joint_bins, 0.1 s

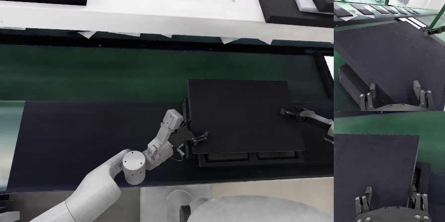R joints -35 40 36 -117 46 52 33, 364 -357 162, 66 41 -62, 29 -91 -29, 71. L joints 6 60 44 -126 -58 4 -3, 302 23 159, 50 -81 -29, -71 -58 39, 71. Camera 157 198 753, 33 -12 -94, -5 -99 11

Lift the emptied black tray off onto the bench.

136 133 118 131 137 129 116 255 125 127 126 131 124 131 128 253
